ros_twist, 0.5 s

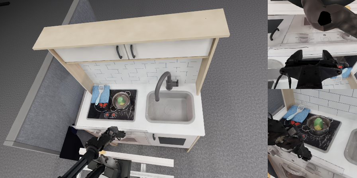R 156 -4 59, 37 7 -93, -1 100 7, 52. Camera 6 -251 764, 47 23 -85, 13 -97 -19

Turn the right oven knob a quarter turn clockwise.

twist: {linear: {x: -0.005, y: -0.009, z: -0.091}, angular: {x: -0.37, y: -0.06, z: -0.03}}
gripper: {position: 0.052}
